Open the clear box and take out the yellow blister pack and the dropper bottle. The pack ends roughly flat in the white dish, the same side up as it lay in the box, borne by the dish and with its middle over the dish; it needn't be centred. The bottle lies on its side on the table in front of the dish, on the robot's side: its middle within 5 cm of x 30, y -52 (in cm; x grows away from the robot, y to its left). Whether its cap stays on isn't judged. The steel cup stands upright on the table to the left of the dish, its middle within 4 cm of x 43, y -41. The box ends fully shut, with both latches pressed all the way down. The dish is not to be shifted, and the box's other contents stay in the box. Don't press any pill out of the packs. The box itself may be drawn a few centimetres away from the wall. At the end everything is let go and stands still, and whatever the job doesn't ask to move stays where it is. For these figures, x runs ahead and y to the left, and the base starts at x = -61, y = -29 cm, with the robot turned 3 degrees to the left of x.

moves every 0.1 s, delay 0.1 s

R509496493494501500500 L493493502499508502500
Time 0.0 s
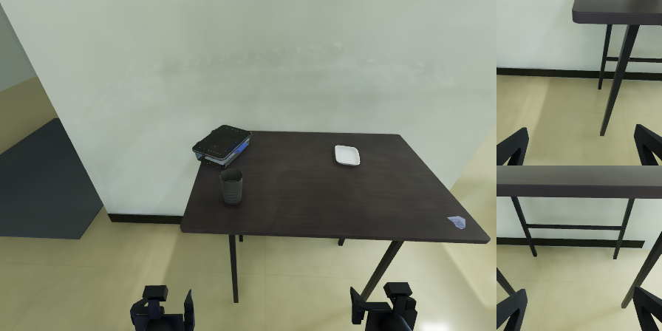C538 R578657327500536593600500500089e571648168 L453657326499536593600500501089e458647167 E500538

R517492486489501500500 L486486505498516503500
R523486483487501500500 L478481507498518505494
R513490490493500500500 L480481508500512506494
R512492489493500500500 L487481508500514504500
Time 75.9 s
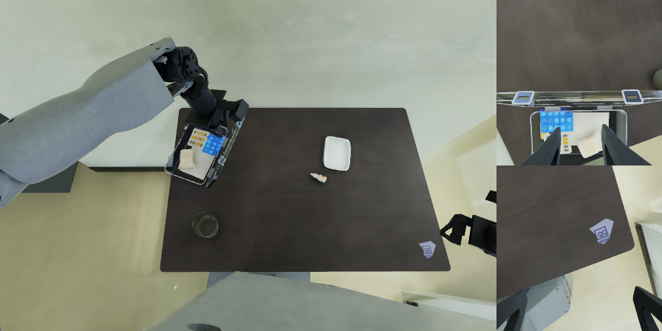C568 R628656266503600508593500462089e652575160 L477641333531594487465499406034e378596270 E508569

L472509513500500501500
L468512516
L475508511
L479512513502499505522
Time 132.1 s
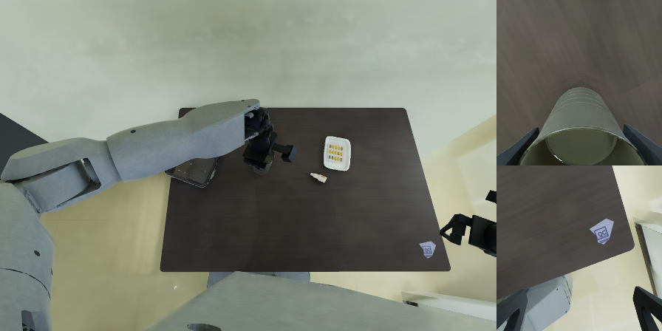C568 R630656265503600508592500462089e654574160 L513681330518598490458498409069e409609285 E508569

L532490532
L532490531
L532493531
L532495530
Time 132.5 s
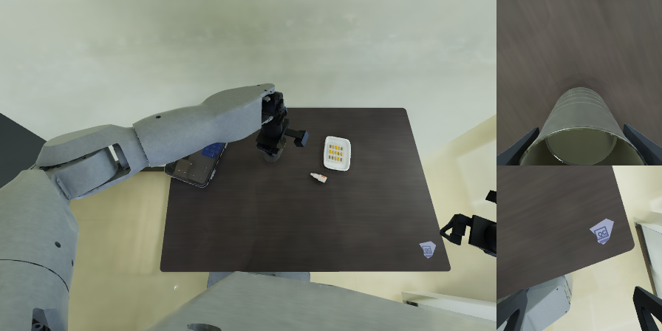C568 R630656265503600508592500462089e654574160 L523681342518598490458498409069e422610292 E508569

L529497526
L519494515
L515499510
L512504509
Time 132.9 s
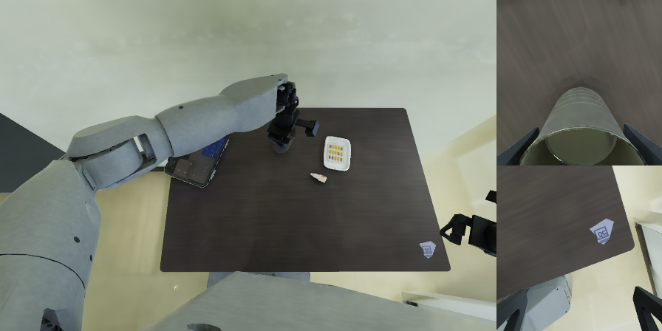C568 R630656265503600508592500462089e654574160 L531683349518598490457499410069e432610296 E508569

L510507510
L510503509
L512500506
L511499505e511502499
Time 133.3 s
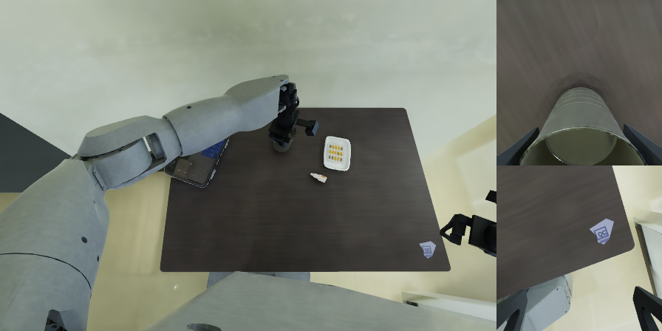C568 R630656265503600508592500462089e654574160 L532687352518598489458498409069e436611296 E508569

L507499503
L506500502
L504501500
L504503500
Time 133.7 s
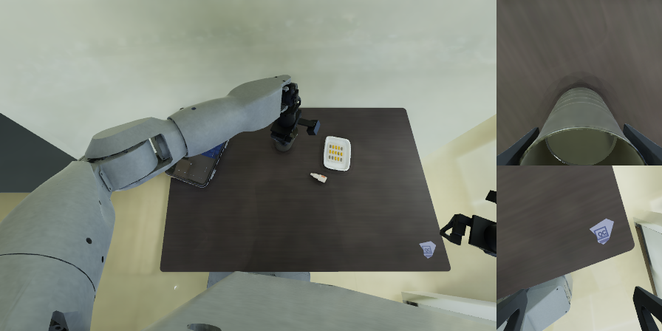C568 R630656265503600508592500462089e654574160 L534689354518598490458499409069e439612296 E508569

L504501500
L504501499501500500520
L503500498501500500520
L502499498500500500515
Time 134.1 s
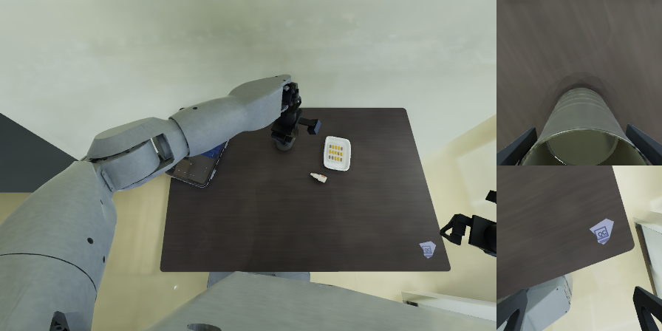C568 R630656265503600508592500462089e654574160 L534689354519598490458499409080e440612296 E508569

L502497499
L502496500
L502496500
L502497500
L501498500
L501498500
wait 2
L500483500
L500467500
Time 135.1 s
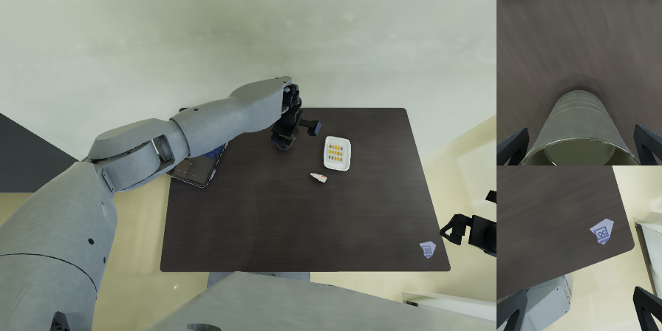C568 R630656265503600508592500462089e654574160 L535689354519598490458499409088e440612296 E508569

L500457501
L498455506
L490458499501500498500
L485462488499500497500
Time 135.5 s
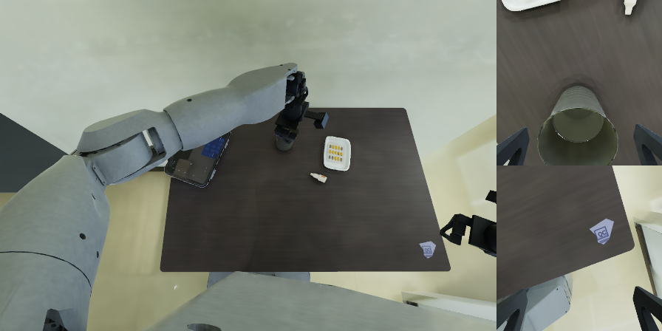C568 R630656265503600508592500462089e654574160 L536675353519598490457500410088e435608298 E508569

L476467479498500496500
L470473475498500496500
L477487481
L487498492
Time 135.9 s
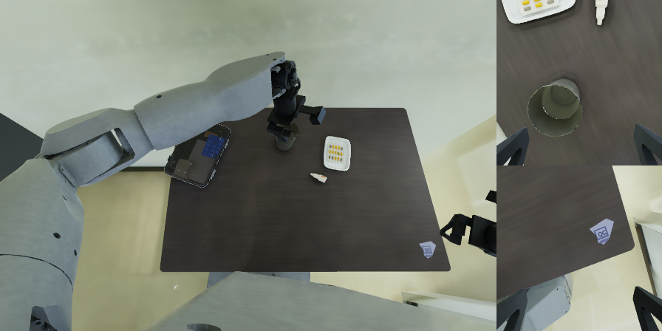C568 R630656266503600508592500462089e654574160 L529661345525596489456501410088e424605296 E508569

L497501500
L502499499
hold
hold
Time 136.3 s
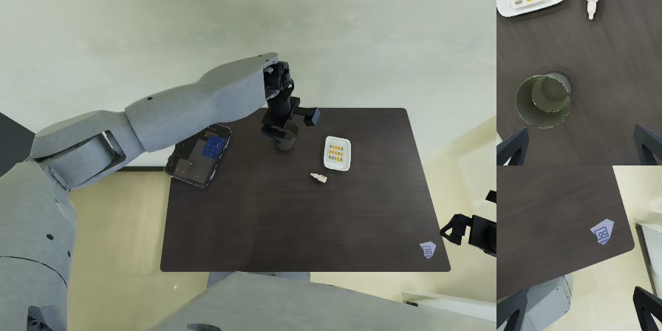C568 R628656266503600508593500462089e652575160 L524662345525596488457500410088e418606295 E508569

hold
hold
hold
hold
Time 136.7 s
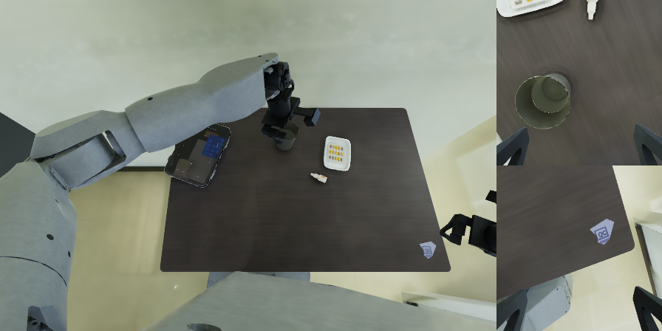C568 R628656266503600508593500462089e652575160 L524662345525596488457500410088e418606295 E508569

hold
hold
hold
hold
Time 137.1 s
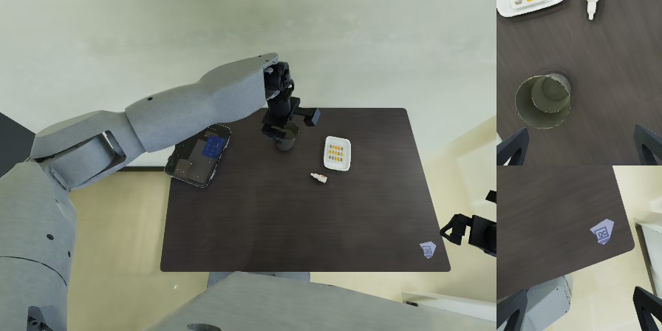C568 R628656266503600508593500462089e652575160 L524662345525596488457500410088e418606295 E508569

hold
hold
hold
hold
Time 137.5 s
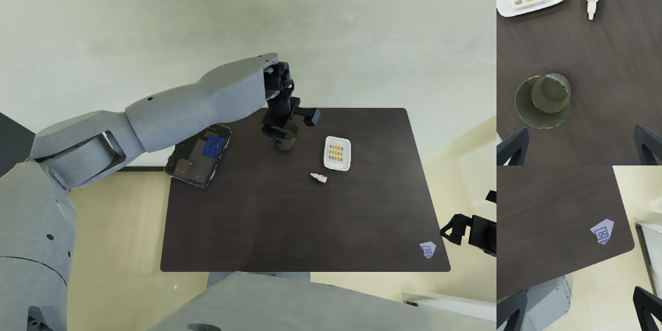C568 R628656266503600508593500462089e652575160 L524662345525596488457500410088e418606295 E508569

done
